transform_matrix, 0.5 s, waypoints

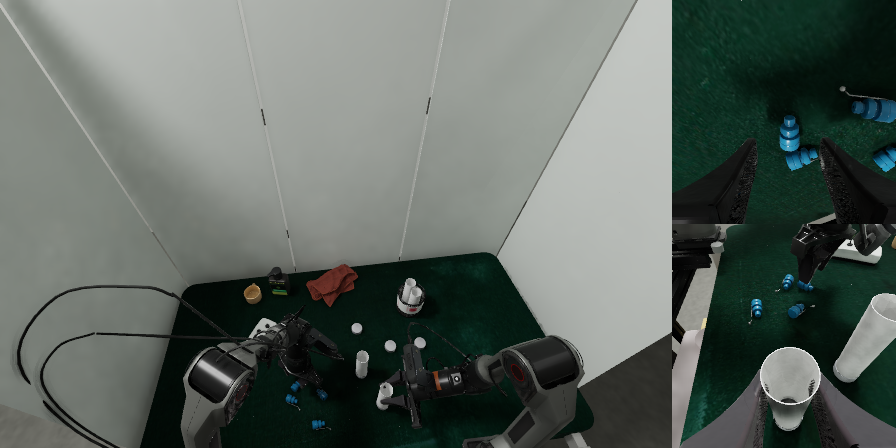R 154 -84 98, 7 86 -50, 100 -8 0, 31. L 232 151 49, -14 12 -98, -67 -74 0, 49. Camera -80 37 975, 70 -4 -71, -8 -100 -3
right matrix: 0.038 0.997 0.071 0.154 0.496 -0.081 0.865 -0.084 0.868 0.003 -0.497 0.098; gripper: 0.031
left matrix: 0.726 -0.674 -0.136 0.232 -0.663 -0.739 0.121 0.151 -0.182 0.002 -0.983 0.049; gripper: 0.049

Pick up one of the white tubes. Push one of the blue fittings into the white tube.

right matrix: 0.035 0.997 0.072 0.154 0.496 -0.080 0.865 -0.084 0.868 0.006 -0.497 0.098; gripper: 0.000
left matrix: 0.723 -0.679 -0.129 0.232 -0.669 -0.734 0.117 0.150 -0.175 0.002 -0.985 0.019; gripper: 0.050
